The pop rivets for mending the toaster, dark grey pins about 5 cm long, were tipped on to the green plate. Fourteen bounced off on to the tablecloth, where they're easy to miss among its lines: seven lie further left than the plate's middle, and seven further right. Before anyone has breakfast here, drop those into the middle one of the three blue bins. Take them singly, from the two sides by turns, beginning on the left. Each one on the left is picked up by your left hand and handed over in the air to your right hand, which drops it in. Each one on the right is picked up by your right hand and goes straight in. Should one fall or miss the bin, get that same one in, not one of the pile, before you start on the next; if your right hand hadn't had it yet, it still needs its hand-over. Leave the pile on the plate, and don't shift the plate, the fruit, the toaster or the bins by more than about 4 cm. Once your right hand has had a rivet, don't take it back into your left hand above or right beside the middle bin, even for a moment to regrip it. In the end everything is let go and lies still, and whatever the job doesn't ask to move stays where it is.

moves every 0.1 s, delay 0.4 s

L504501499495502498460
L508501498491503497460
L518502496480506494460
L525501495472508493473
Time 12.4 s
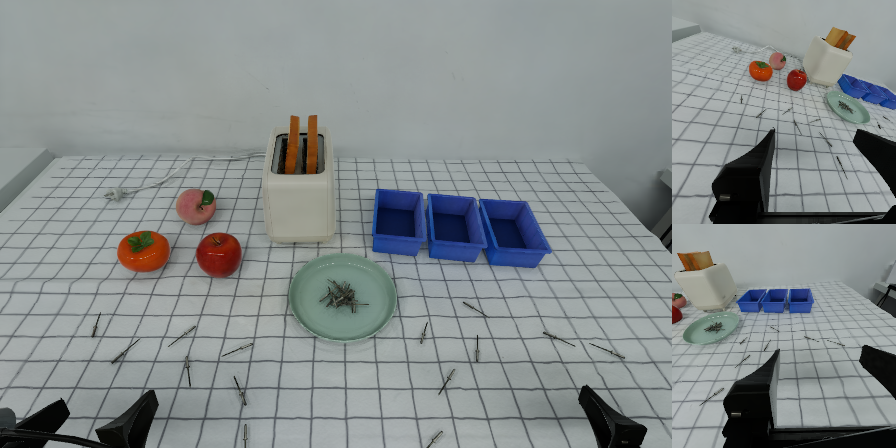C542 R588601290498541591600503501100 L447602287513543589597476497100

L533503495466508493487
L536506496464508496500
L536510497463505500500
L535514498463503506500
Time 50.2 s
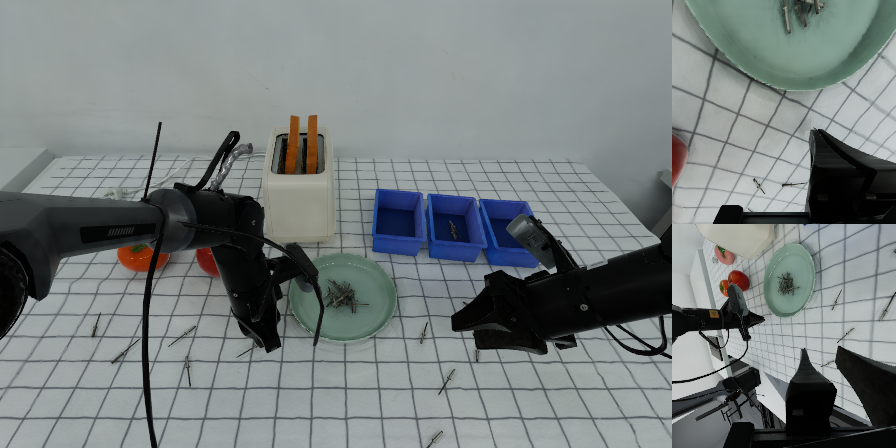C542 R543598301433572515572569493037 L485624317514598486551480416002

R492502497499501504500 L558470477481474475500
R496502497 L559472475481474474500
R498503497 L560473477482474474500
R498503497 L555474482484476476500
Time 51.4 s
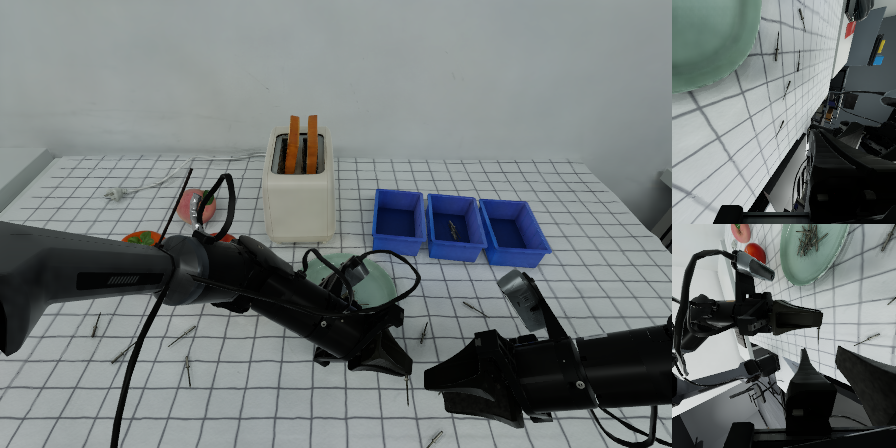C542 R534599291422562512561579489037 L530608300582554483554416492002

L503490498
L502491498
L502494498
L501497498
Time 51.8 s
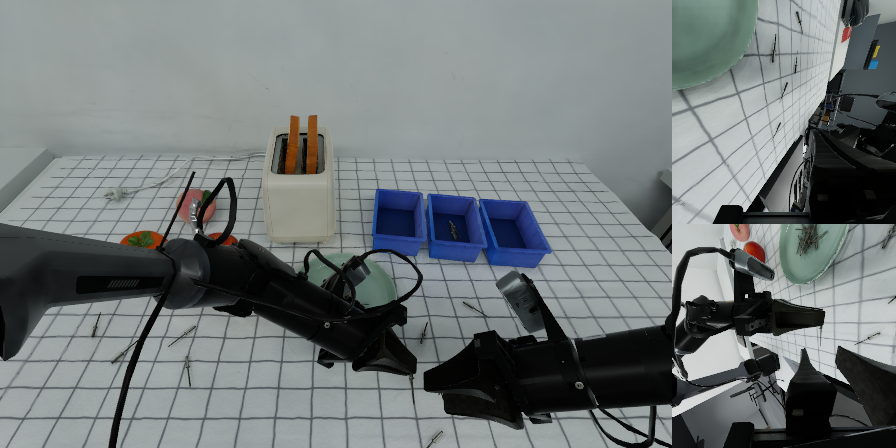C542 R534599290422562511561579489037 L531607301583554485553416492002

hold
hold
hold
R494507501500500500490
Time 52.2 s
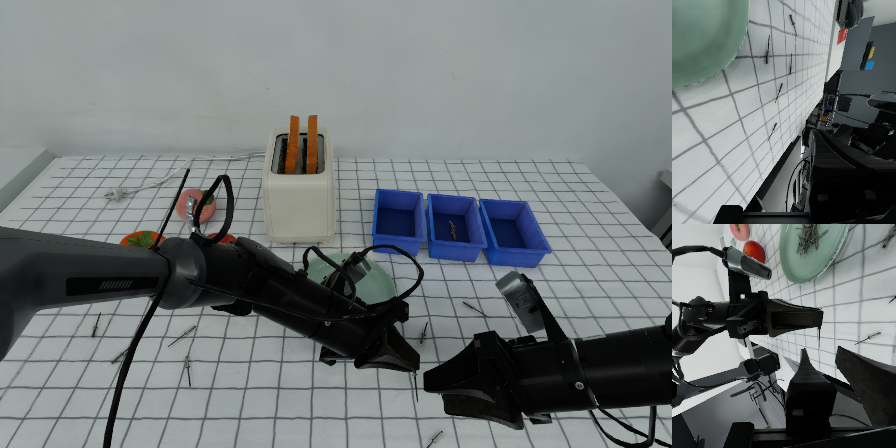C542 R534599290422562511560579489037 L531605301584552485552415491002

R487514502500500500490
R484519504500500499488
R485520506501501499492
R490515505501502499494
R495510504
R499505503501501499480
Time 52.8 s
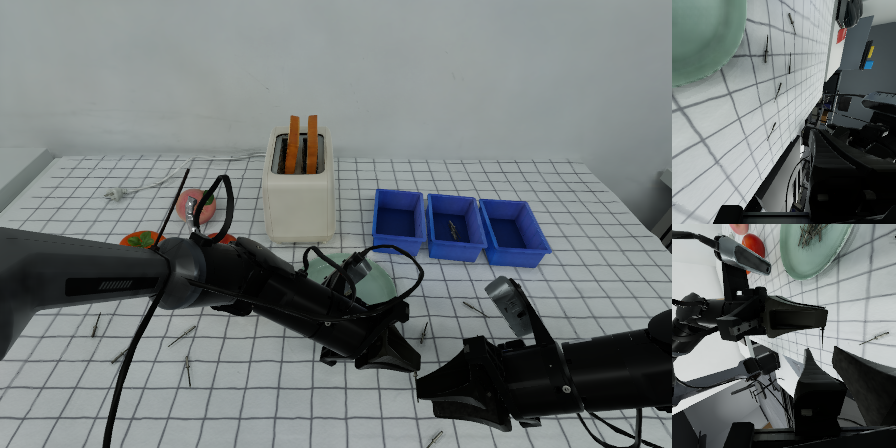C542 R530603290421561509560579489024 L531605300584552485551415491002

R501504502501501498481
R501503501501501498495
R501502502
R502501503
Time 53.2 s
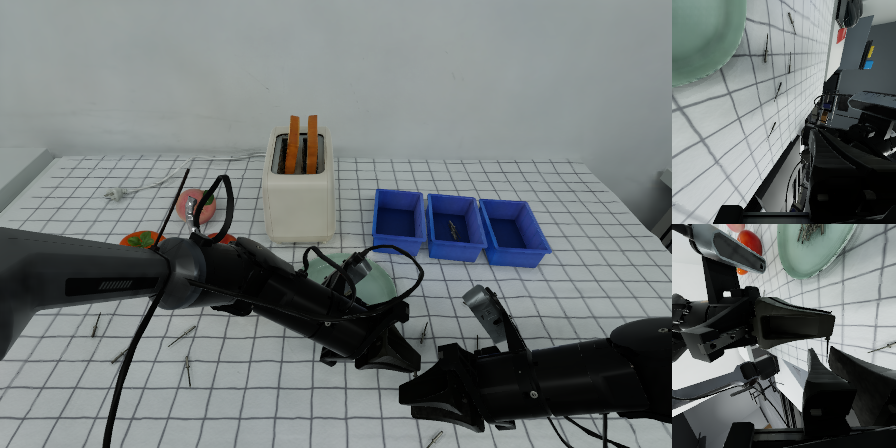C542 R527606291421561510560579489005 L531605300584552485551415491002

R502501503
R502501503 L500500502500500500520
R502501503 L499499502500500500520
R512498505500501498500 L489498503500499502512
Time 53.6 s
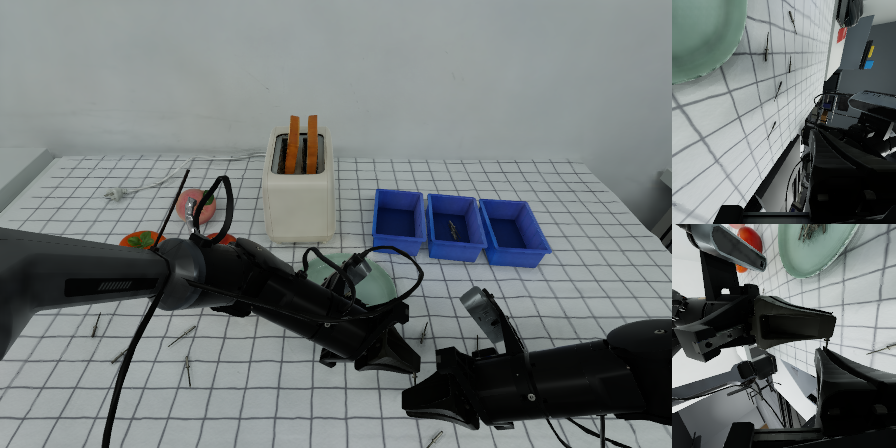C542 R527606291422562510561579491001 L531605300584552485551415492002

R521493507502499497500 L478498505500498503500
R534490526505497490500 L456501507498494512500
R542487543507495484500 L438506507496490521500
R543489560509495480500 L428510507495486528518
R542496567507495477500 L423514507495485531518
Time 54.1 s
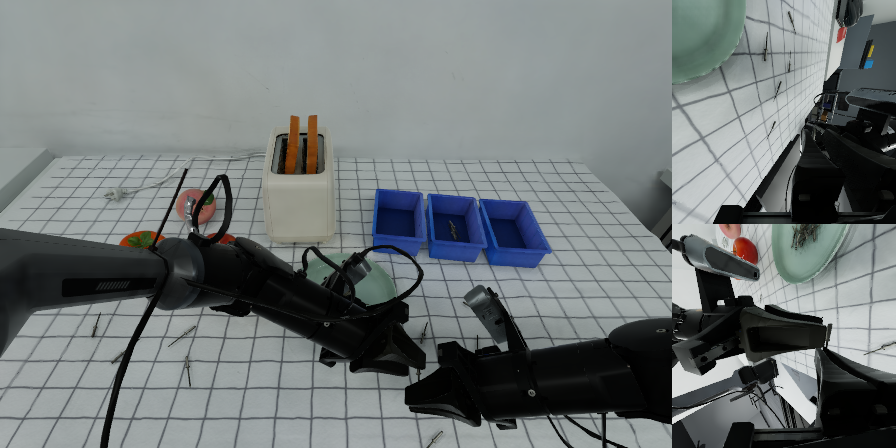C542 R531607293424564512562577485001 L530604300584552485552415491020

R537500572507495476500 L422518509496483532508
R535502574507496476500 L421519509496483532500
R534503575507496476500 L421520508496483531500
R534503576507497476500 L421520506496483531500
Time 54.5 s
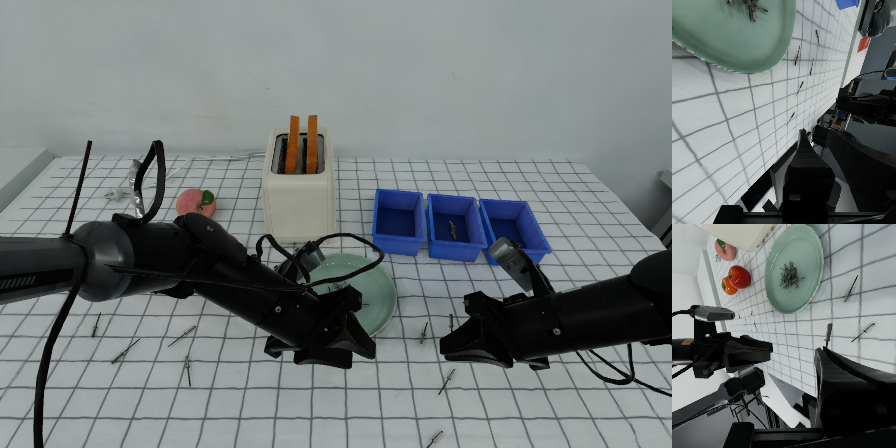C542 R544603311437576517576565493001 L509604302570571491571430500037

R534504577507497475500 L421522505496483531500
R534506577507498475500 L422524505496483531500
R534511577507498475500 L430527504496484529500
R533516576507498475500 L439529504497486527500
